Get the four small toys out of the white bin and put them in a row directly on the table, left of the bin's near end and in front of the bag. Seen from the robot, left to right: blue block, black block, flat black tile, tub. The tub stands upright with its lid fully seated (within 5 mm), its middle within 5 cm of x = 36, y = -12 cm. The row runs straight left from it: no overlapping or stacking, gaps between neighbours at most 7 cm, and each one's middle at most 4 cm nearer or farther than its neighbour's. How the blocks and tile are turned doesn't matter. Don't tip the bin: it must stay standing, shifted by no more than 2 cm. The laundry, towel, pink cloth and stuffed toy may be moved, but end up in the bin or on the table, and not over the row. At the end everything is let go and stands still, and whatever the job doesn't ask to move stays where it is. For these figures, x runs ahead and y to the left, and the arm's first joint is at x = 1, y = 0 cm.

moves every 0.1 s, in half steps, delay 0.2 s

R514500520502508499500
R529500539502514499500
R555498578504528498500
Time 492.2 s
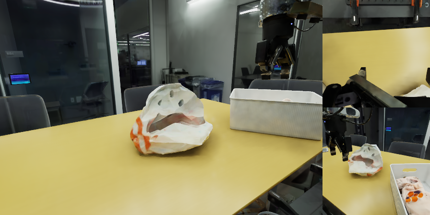C515 R585524382502599487412495453085e636425288

R577496609505538497500
R590494634504546496500
R595494645504550496500
R596494651504552494500
R595496654503552492500
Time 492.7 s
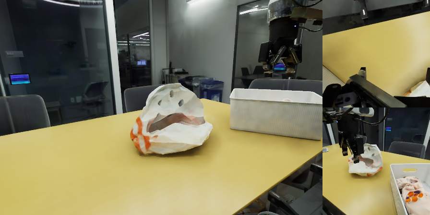C515 R596524395498600491405496470085e633424293

R595496654503552492500
R596498656503552492500
R596498656504552491500
R599498656504552491500
R597496653504550494500
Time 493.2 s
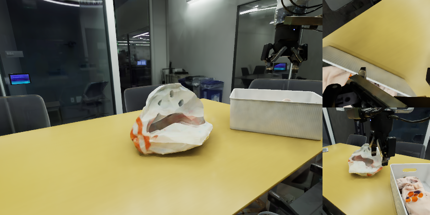C515 R614523420497600495400497502085e628421310

R593496650504550494500
R582496636503544496500
R566498623503540496500
R548498599502532499500
R533498580500526500500
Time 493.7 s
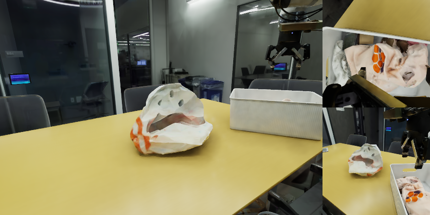C515 R632523444500600499405500531085e625423329

R518496554501516502500
R507494532499510503500
R502492517499506503500
R499492512499506503500
R499492507498506501500
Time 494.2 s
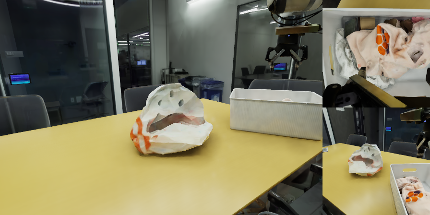C515 R638524454501600501409501542085e625426339

R499492507496506502500
R498494505
R499498503
hold
hold
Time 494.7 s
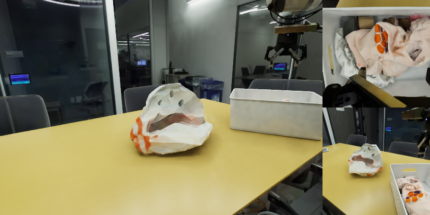C515 R637523455500600501410500544085e624426340

hold
hold
hold
hold
R501524502
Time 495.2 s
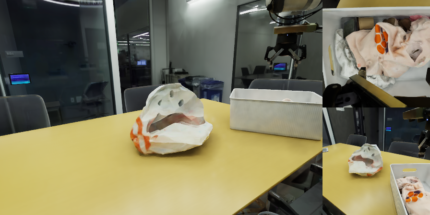C515 R637523456500600499410501544085e624427342

R504552507
R509602513503498501500
R511644521
R514666524504494500500
R516670523504494498500
R513646521504492500500
R509620518504492500500
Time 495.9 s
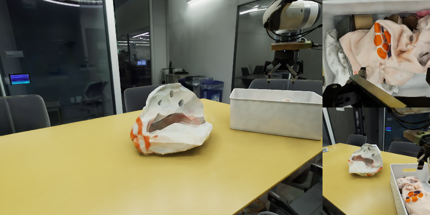C515 R639542458500600498411501546085e624430349

R504596512506492499500
R501580511507494501500
R497566508507494501500
R496560504507494501500
R497540504507492501500
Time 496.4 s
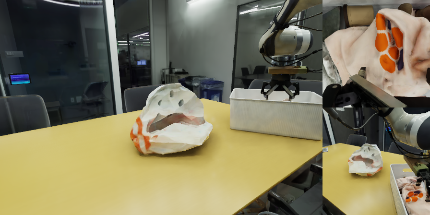C515 R641564460501600497411502545085e622438361

R496522502507492501500
R496508502505494502500
R497502499505494502500
R497502499505494502500
R496502500505494502500
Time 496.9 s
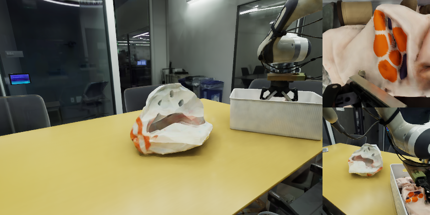C515 R641570460501600497411502545085e622440364

R497502499505494502500
R496502497504496500500
R497500495
R496498493
R496496493
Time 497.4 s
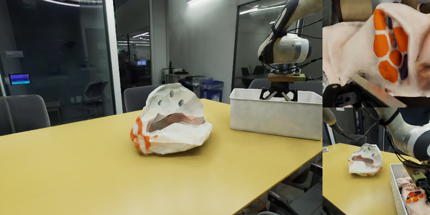C515 R641570461500600500410500543085e623440364

R497496495
R500496496
hold
hold
hold
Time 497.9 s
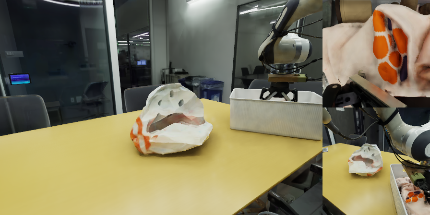C515 R640570460500600500410500543085e623440363

hold
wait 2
R503500501500500500460
R503500501500500500460
R503500501500500500460
R502502499498500501460
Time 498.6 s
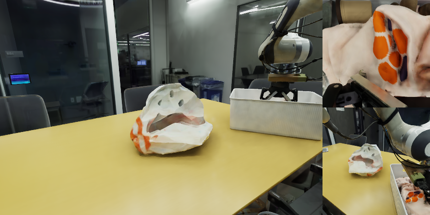C515 R640570460500600500410500543078e623439363

R501506497497500499460
R499508498497500499460
R496510497497500499460
R494510496497498499468
R495508498498498501469
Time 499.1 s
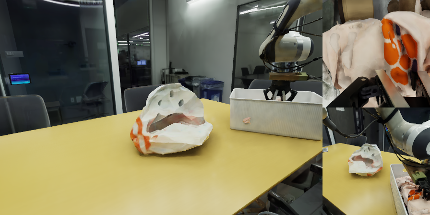C515 R641569461500600501410500543032e623439362

R495506498498498501469
R496506500498500501469
R496504500
R496504500
R496504500
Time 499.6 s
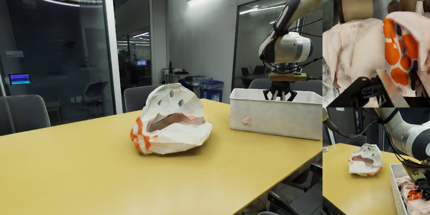C515 R641569461500600501410500543032e623439363

R497502499
hold
hold
hold
hold
R499476498
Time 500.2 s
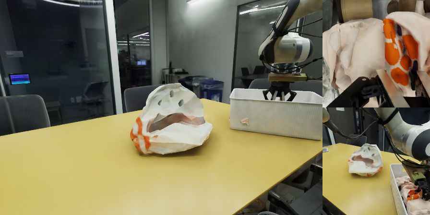C515 R640570461500600501410500543032e623439363

R499450498
R500418500
R501390502
R500356509
R504334518505502497490
R506330521506502495490
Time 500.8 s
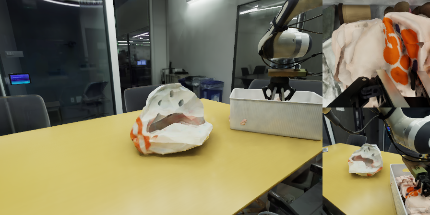C515 R638564460498600497409500542032e623438361

R510338524506504495490
R513368521506506495490
R514394520506506495490
R519428515506506495490
R521452512505506493490
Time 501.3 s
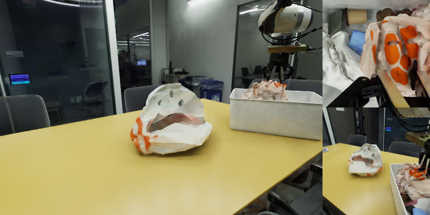C515 R636540463497600497409499540032e623432353

R522464509505506493490
R522468509505506493490
R522468509506506495490
R523468511506506495490
R518470509506504495490
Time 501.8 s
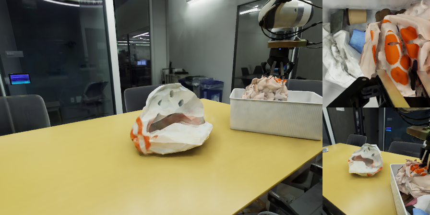C515 R636536463498600497409499541032e623432352

R512478505505504497490
R503486501
hold
R499504498
R498506496
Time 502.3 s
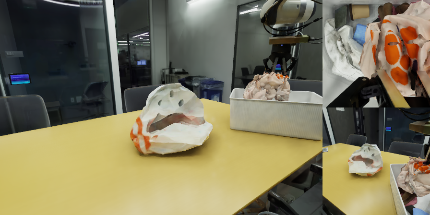C515 R638532465500600500410500543032e623431351

R499508498
R499508498
R499506498
hold
hold
hold
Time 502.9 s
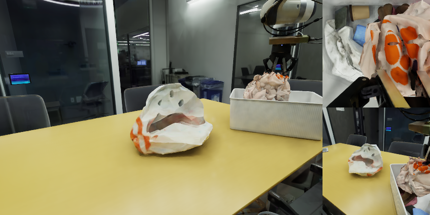C515 R638532464500600500410500543032e623431351

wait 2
R489500523
R479500542
R456498578
R440500613
R429516632
R426532638
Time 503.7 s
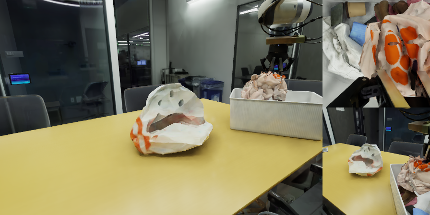C515 R635531468501600502410500543032e622433353

R438562618493500504490
R453586598493500504490
R471606566493502504490
R481614543494502505490
R488608530496502506490
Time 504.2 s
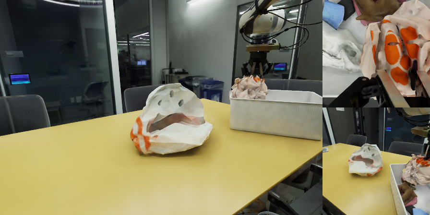C515 R624539487503600502409501542032e618445369

R490600525499502507490
R491578522501502506490
R491560518502502508490
R490536516502502508490
R491518513500502509490
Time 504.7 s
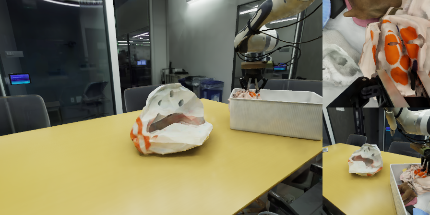C515 R624558489504600499409504542032e616454376

R490508512500502509490
R491506513500502509490
R493506513500502509490
R493506513500502509490
R495506512501500506490
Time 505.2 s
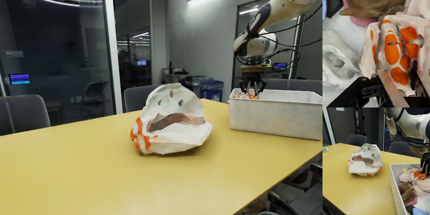C515 R623561490503600500409503542032e616455377

R497504508
R498504505
hold
hold
hold
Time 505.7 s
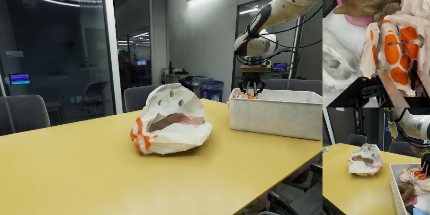C515 R623562491500600500410500544032e617456378

hold
R500498496
R500498496
R500498496
R500498496
R500498496
R500498496
R500498496498500501540
R500498496498500501540
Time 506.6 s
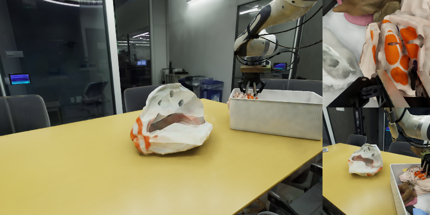C515 R623562492500600500410500543032e617457379

R500498496498500501540
R501496497500500500532
R501470497500500500523
R501442497500500500513
R517406476500504500500
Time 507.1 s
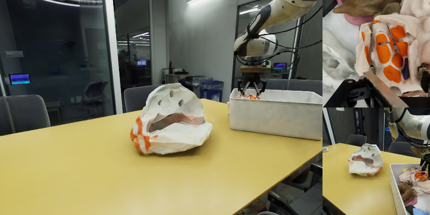C515 R622562491500600500409500543064e617456378

R532378453501508502500
R562398409499518503500
R582430369498526505500
R594468339497532508500
R596492325497536508500
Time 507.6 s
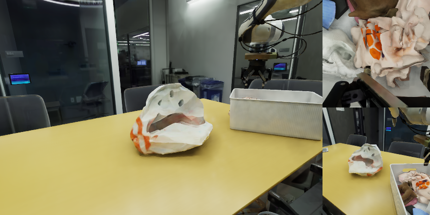C515 R627545488499600501411499546072e619448372

R591506325500538509500
R583514331503538510500
R560540360504538509500
R540564393505536506500
R517572431506530504500
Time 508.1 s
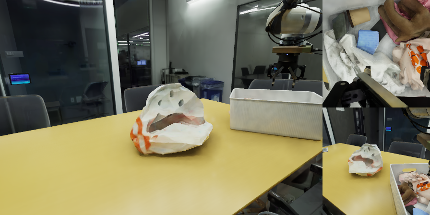C515 R647543461493600497421496562072e625434355

R503572461505524502500
R496550482504516500500
R498528492504512498500
R500516500504510496500
R502510504504508496500
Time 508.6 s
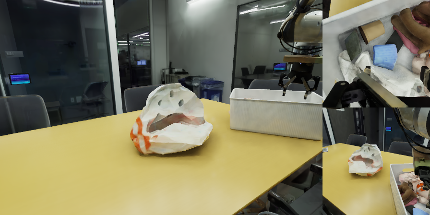C515 R650553449488599499430493571072e627431350

R501510502504508496500
R501510502503506496500
R499510498503506496500
R497506499
hold
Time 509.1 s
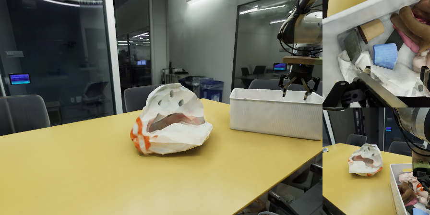C515 R651554450489599500432492573072e627431350

hold
R504498498
R504496498
R505496497
R505496497
R505496497
R504498498
R503498496
hold
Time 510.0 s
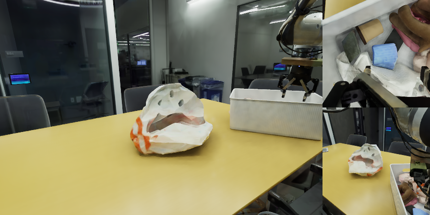C515 R650555450490599501433492574072e627431350

hold
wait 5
R497524499501496502500
R494550496503492505500
R491582496504488507500
R488610499507484510500
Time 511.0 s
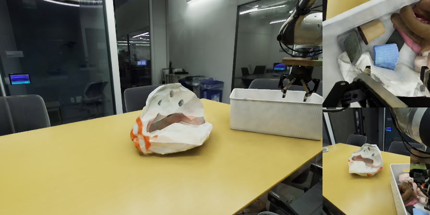C515 R650555449490600501433493573072e627431350

R489612505506486508500
R491602509506488508500
R494584514505492506500
R493570517505494506500
R491564518504496504500
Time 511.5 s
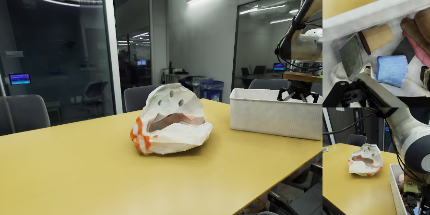C515 R649571446487599501428490568072e627434356

R491562518504498504500
R492560520
R492560520
R496546520
R496532520
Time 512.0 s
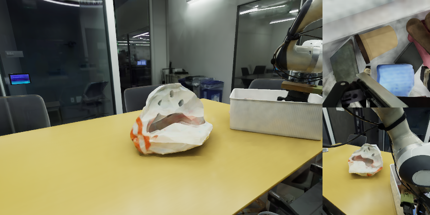C515 R647580446487599501427489567072e627438361

R497524517
R497520517
R497518517
R497518517
R498516514
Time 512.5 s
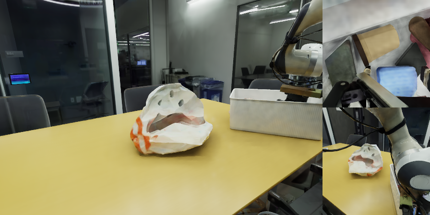C515 R647583446487599502427489567072e627440363

R502512513
R501506511
R502500508
R501496506
R501494502
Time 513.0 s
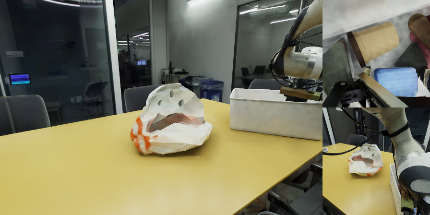C515 R647586448485599502427487567072e628442366

R500496500
hold
hold
hold
R499498498
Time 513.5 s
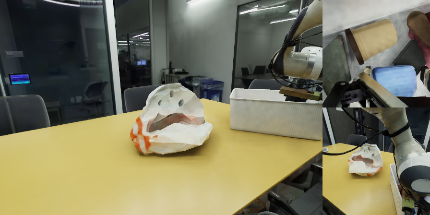C515 R647586449485599503427487567072e628442366

R498498496
R498498496
R498498496
R498498496
R498498496
R499498498500500500460
R498496496500500500460
R498496496500500500460
R500496496500500500460
R500500496498500501460
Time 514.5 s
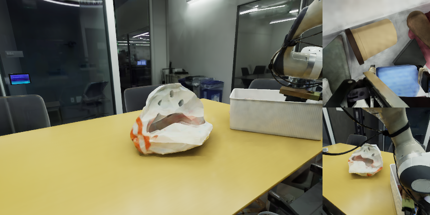C515 R647585449485599503427487567057e628442366

R500500496498500501460
R500500496498500501460
R500500496
R500500496
R500500496
